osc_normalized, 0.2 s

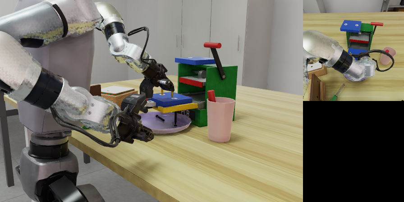R 121 -174 66, 84 24 -50, -27 96 0, 21. L 340 -14 123, 78 2 -62, 2 -100 -1, 6. Camera -265 -676 291, 61 76 -22, 78 -62 0

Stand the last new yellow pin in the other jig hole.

[0.000, 0.000, 0.000, 0.000, 0.000, 0.000, 0.53, 0.004, 0.000, 0.001, 0.003, 0.000, -0.004, 1.00]
